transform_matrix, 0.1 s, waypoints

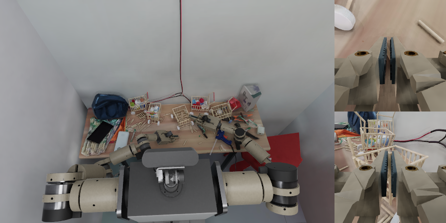R 504 -157 134, 52 82 -24, 85 -52 7, 3. L 418 -57 19, 29 -67 -68, -92 -39 -1, 4. Camera -147 7 1267, 52 -1 -85, -4 -100 -2
right matrix: 0.069 0.850 0.523 0.504 0.243 -0.523 0.817 -0.157 0.968 0.070 -0.242 0.134; gripper: 0.003
left matrix: 0.257 -0.922 0.291 0.418 -0.634 -0.388 -0.669 -0.057 0.730 -0.012 -0.684 0.019; gripper: 0.004

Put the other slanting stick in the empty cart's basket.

right matrix: 0.071 0.850 0.522 0.504 0.240 -0.522 0.818 -0.157 0.968 0.067 -0.241 0.135; gripper: 0.002
left matrix: 0.089 -0.991 0.098 0.410 -0.697 -0.132 -0.705 -0.037 0.711 -0.005 -0.703 0.019; gripper: 0.001
